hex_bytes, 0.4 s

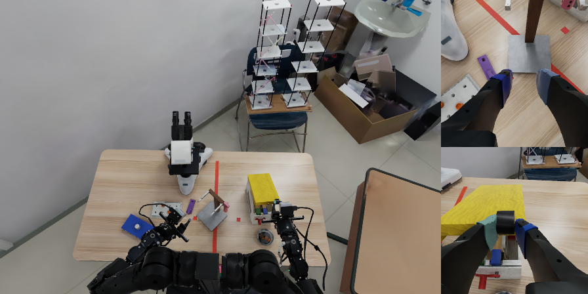R 241 1058 382, -8 37 92, 100 0 9, 16. L -136 1130 341, 56 57 60, 72 1 -69, 24. Camera 1325, 1 85 52, 100 -1 0

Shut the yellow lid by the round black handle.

5FE7FF7EB8028267FFE6C800800800800800800C19
